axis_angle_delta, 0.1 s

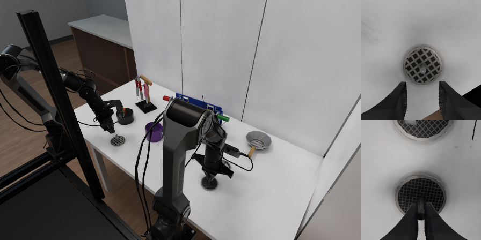R 250 -288 43, 3 0 -100, 6 -100 0, 9. L 168 192 88, 19 -13 -97, -56 -83 0, 35. Camera -252 -534 764, 61 48 -63, 62 -78 0

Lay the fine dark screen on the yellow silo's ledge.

right position: 0.0 0.4 1.2; rotation: 0.03 -0.38 0.92 0.5; gripper: 0.0
left gripper: 3.4
